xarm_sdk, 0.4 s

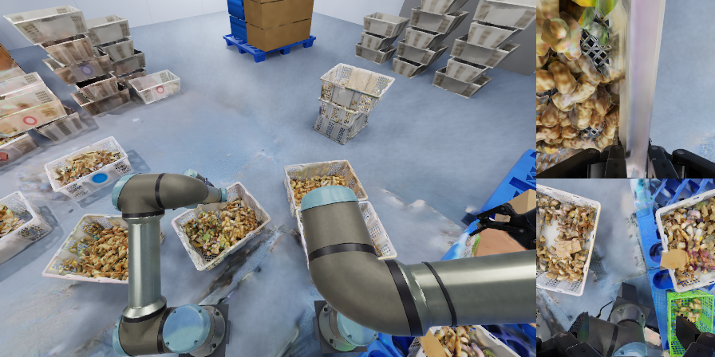R 111 -527 745, -6 19 -98, -94 -34 -1, 88. L 700 311 156, 21 -29 -93, 80 60 -1, 17. Camera -41 8 1238, 63 -1 -78, -3 -100 -1
right.set_servo_cartesian([111.1, -527.3, 745.2, -179.7, 11.5, -70.2])
right.set_gripper_position(850)
left.set_servo_cartesian([699.7, 311.0, 156.4, -179.6, 21.2, 127.3])
left.set_gripper_position(161)

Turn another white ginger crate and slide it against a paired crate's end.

right.set_servo_cartesian([111.2, -527.1, 745.4, -179.7, 11.4, -70.2])
right.set_gripper_position(849)
left.set_servo_cartesian([707.4, 298.4, 160.2, -179.8, 21.9, 125.3])
left.set_gripper_position(1)
